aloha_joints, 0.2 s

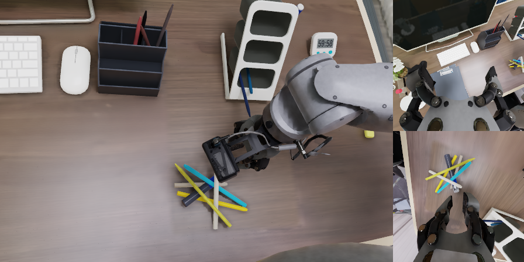R joints 0 -52 -20 -106 -24 -32 50, 298 -60 112, -15 28 -95, 95 30 -7, 24. L joints 101 -53 -145 -121 12 -32 -80, 357 450 368, 77 -29 -57, -37 -93 -3, 121. Camera 155 185 802, 27 -24 -93, -12 -97 22
[1.759, -0.921, -2.531, -2.110, 0.208, -0.555, -1.399, 1.00, 0.001, -0.910, -0.348, -1.856, -0.424, -0.563, 0.879, 0.20]

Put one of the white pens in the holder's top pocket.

[1.759, -0.921, -2.531, -2.110, 0.208, -0.555, -1.399, 1.00, 0.007, -0.954, -0.350, -1.863, -0.512, -0.645, 0.880, 0.21]
